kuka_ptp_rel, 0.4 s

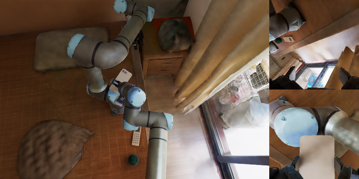R joints 159 -75 88 -135 -67 27, 26 383 338, -21 58 -78, -70 47 54, 72. L joints 145 -85 97 -63 -122 101, 209 641 278, 11 -75 -66, 60 58 -55, 88. Camera 29 -19 1284, 8 35 -93, 98 -22 0

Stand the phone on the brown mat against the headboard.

R: PTP_REL {A1 -2.49, A2 14.42, A3 -9.07, A4 -12.51, A5 8.94, A6 -5.47}
R: GRIP(31.0)
L: PTP_REL {A1 6.32, A2 13.39, A3 -7.75, A4 9.28, A5 5.36, A6 16.43}
